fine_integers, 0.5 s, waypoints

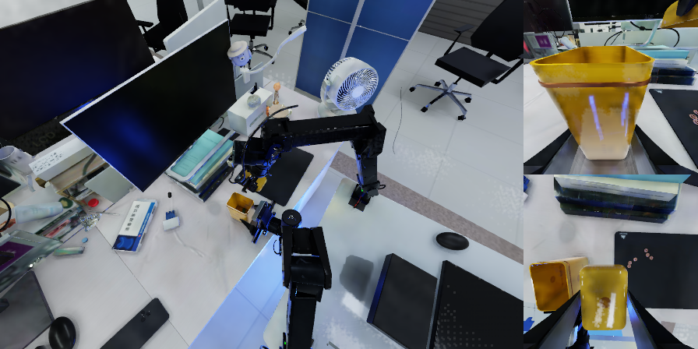R 366 -44 153, 29 1 -96, 7 -100 1, 60. L 342 42 38, 98 12 -15, 12 -99 0, 58. Camera 153 222 735, 29 -44 -85, -83 -55 0
36648,-4435,15257,-31013,-1063,-4579,5963,34228,4171,3802,-23148,-1395,-19940,5781

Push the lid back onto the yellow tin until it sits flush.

36153,36,15029,-31041,-1031,-4585,1932,34174,4024,3214,-23310,-989,-19746,1757
